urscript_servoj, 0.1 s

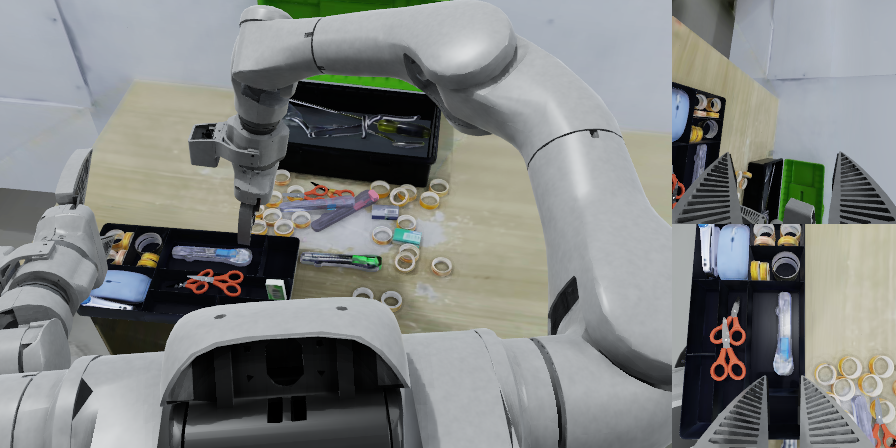R joints 14 -1 -115 -66 71 -55 36, 533 84 89, 3 17 -98, 99 -16 0, 35. L joints 126 -12 -10 -167 -96 12 56, 440 266 277, 93 3 -36, 36 2 93, 119. Camera -169 -13 903, 65 -5 -76, -8 -100 0
servoj([0.2498, -0.0205, -2.0062, -1.1486, 1.2347, -0.9588, 0.6321]) # right
rq_move(181) # right
servoj([2.1977, -0.2035, -0.1716, -2.9094, -1.6741, 0.2032, 0.9696]) # left
rq_move(2) # left

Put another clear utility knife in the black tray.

servoj([0.2903, -0.1921, -2.0217, -1.3393, 1.2020, -0.9711, 0.6250]) # right
rq_move(175) # right
